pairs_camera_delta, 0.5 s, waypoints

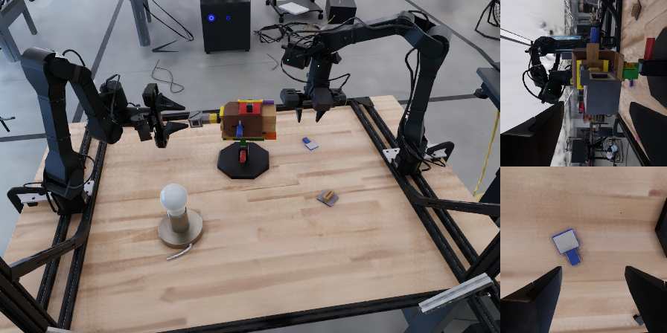R 175 -145 1050, -10 77 64, -98 5 -21, 53. L -188 -138 972, 100 2 -6, 3 72 69, 55. Camera 726, 0 -73 -69

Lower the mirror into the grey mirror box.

R: position x=+20 y=+34 z=+41 rotation rx=+4.1 ry=-13.0 rz=-18.9 grip=+1 | L: position x=+0 y=+0 z=+0 grip=+1
